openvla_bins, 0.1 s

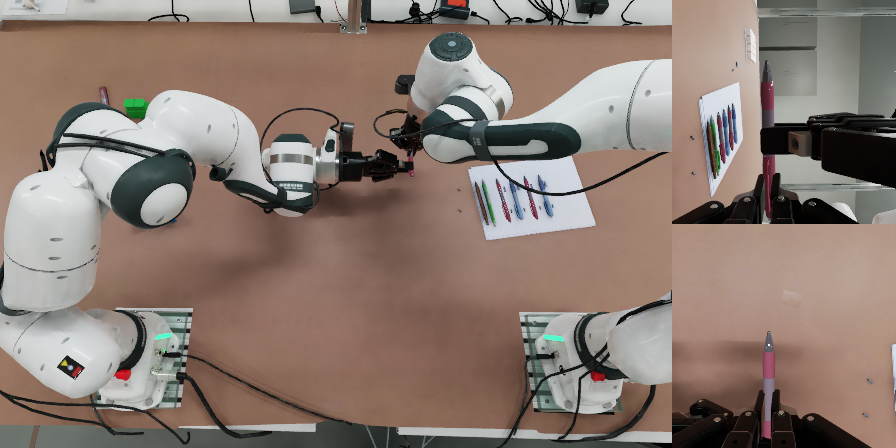R 187 -181 996, -1 32 95, 100 2 0, 9. L 178 -140 989, 100 1 0, 0 -32 -95, 9. Camera 1038, 0 -32 -95

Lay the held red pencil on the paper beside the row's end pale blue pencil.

128 128 128 128 128 128 2 128 128 128 128 128 128 103
